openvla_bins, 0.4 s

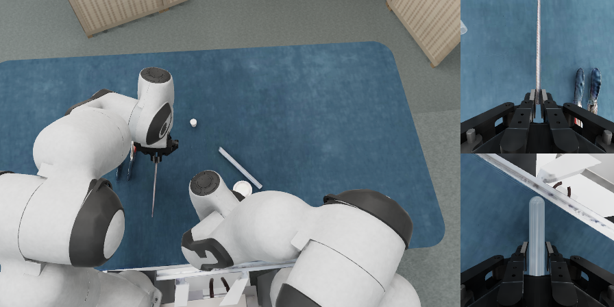R -22 237 1113, 11 53 84, -82 53 -23, 21. L -221 10 1130, -15 59 79, -99 -6 -15, 6. Camera 1162, 1 -34 -94

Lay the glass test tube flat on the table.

131 89 114 131 112 104 0 116 119 121 141 113 93 0
